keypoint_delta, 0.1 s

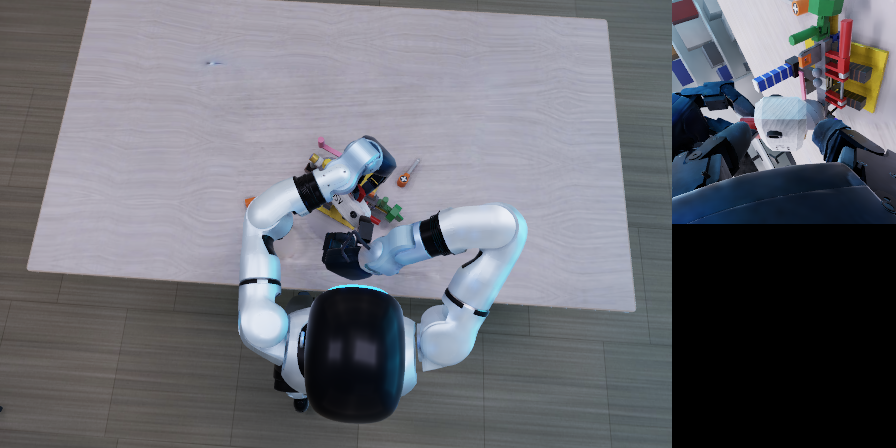R 42 791 176, 13 49 86, -43 81 -40, 48, tips -20 60 129, -19 118 127, -51 51 54. L 44 784 250, -43 79 -43, 69 60 41, 11, tips 0 74 124, 2 92 129, 43 43 56. Camera 996, 0 97 23, 100 0 0

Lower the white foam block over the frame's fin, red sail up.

R498497495503495503496506498t500501500i500500500m500500500 L500500500492493495508507505t500499500i500500500m500500500
